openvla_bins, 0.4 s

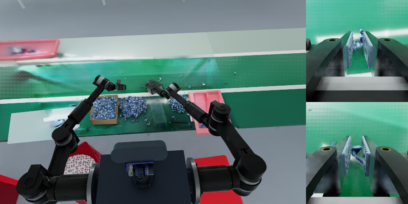R -42 -148 1445, -35 -31 88, 90 -38 23, 15. L -243 -116 1435, 3 -7 100, 100 3 -3, 15. Camera 1152, -1 -56 -83

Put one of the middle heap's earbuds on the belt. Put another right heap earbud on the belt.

131 126 135 128 128 128 32 128 126 133 128 128 128 33
